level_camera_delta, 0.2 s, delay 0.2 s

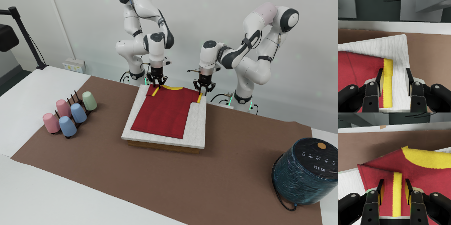R -78 914 1105, -3 100 0, 93 2 -36, 36. L 217 921 1041, 0 100 -1, 96 -1 -29, 36. Camera 1047, 0 73 69, 100 0 0

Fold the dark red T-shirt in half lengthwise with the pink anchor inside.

R509499497501500497499 L493497504501501501500
